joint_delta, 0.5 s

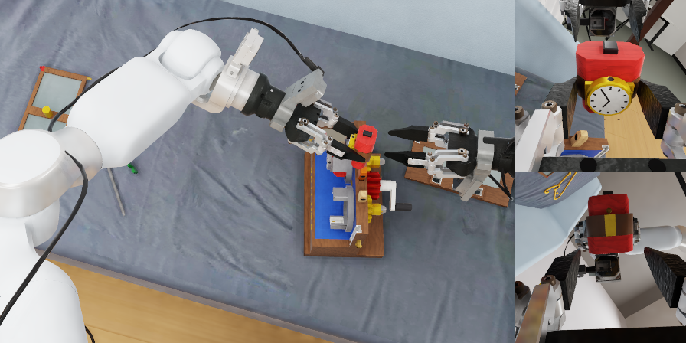R joints 2 55 -60 49 -101 8 77, 532 -27 341, -11 98 -16, -85 -1 52, 55. L joints -1 -58 59 -50 -76 5 75, 521 18 320, -13 -97 -23, -87 0 49, 47. Camera 85 59 1417, 31 9 -95, 27 -96 0

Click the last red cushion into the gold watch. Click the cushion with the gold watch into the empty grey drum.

R501500500499500499502501 L529529499486493478488489
